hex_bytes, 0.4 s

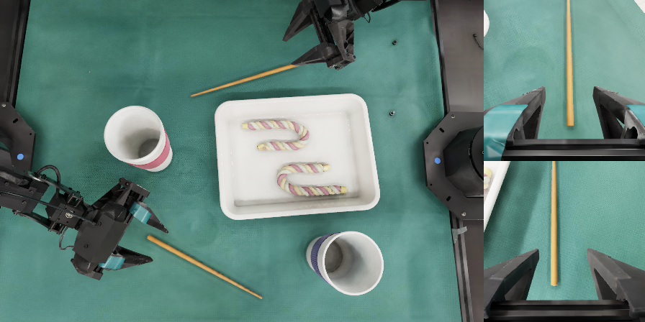R 120 621 342, -69 70 -19, -30 -3 95, 44. L -129 623 -25, 67 66 -34, -46 1 -89, 49. Camera 678, 3 98 19, 100 -3 0

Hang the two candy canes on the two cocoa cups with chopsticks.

7557FF8A480D81280662975880689C7DB7BE7F452B
